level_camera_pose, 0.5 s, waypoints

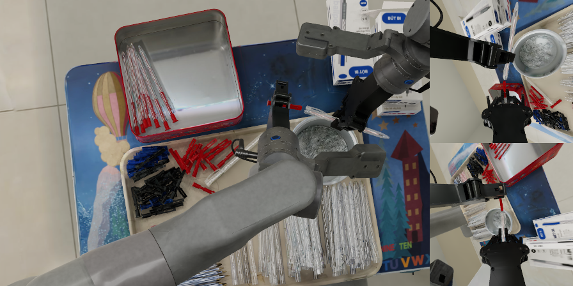R 193 1082 206, -36 89 -28, 22 37 90, 9. L 95 1072 226, 6 81 58, -15 58 -80, 6. Camera 1198, 0 99 15, 100 0 0
R548770302464589472522537590009 L524768306506581558485558420006

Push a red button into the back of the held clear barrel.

R548770302464589472522537590000 L525768306506581558485558420000
